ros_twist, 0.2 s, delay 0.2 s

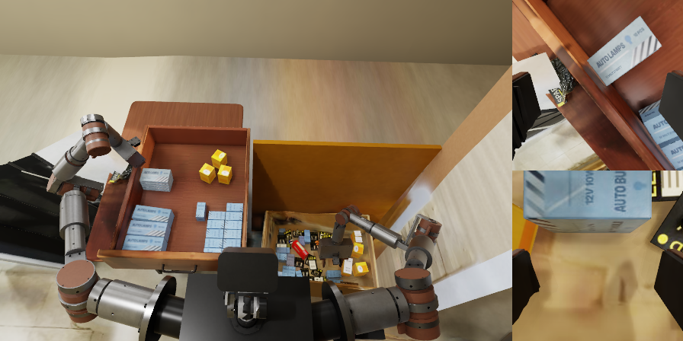R 288 -381 -337, -40 -2 -92, -5 100 0, 72. L 479 423 226, 30 -1 -95, -62 -76 -18, 72. Camera -147 -5 1121, 54 0 -84, 2 -100 2

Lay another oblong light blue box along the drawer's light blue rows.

right_twist: {linear: {x: -0.010, y: -0.007, z: -0.002}, angular: {x: 0.00, y: 0.00, z: 0.00}}
right_gripper: {position: 0.072}
left_twist: {linear: {x: 0.000, y: 0.000, z: 0.000}, angular: {x: 0.00, y: 0.00, z: 0.00}}
left_gripper: {position: 0.071}
